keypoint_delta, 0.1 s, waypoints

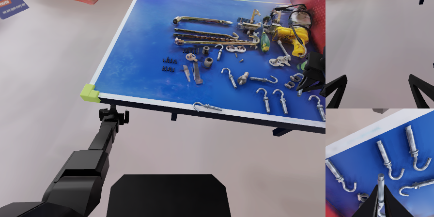R 416 346 269, -1 100 0, -86 -1 52, 9. L -257 696 386, -11 55 83, 98 18 1, 99. Base. Camera 407, 0 87 50, 100 0 0

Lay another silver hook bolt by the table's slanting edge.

R508498490495500501510501492 L500499502500501498500502498 B500500500
